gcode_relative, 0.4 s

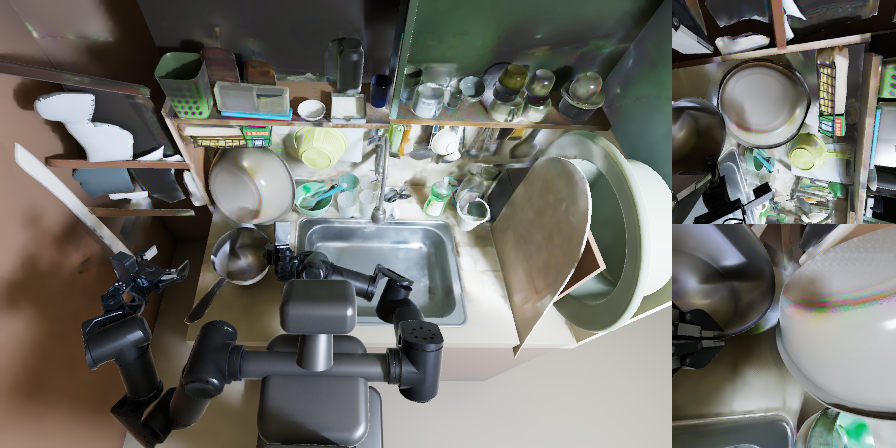R 460 192 206, 65 38 -66, 23 -92 -30, 4. L 314 416 434, 89 -38 -26, -39 -92 1, 107. Camera -160 -32 1369, 53 -1 -85, 2 -100 2

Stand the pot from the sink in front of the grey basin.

T1 G91 G1 X1.7 Y4.6 Z-5.8 A0.1 B0.1 C0.1 S0.0
